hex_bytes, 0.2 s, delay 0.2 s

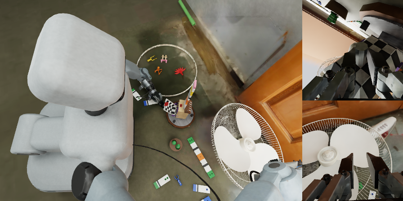R 509 736 3, 57 82 10, 19 0 -98, 21. L 93 1203 440, 56 25 -79, 61 52 60, 16. Camera 1290, 0 93 38, 100 0 0

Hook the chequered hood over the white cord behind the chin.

800800800800800800CDF7AB7E37FF7E287B783FFF
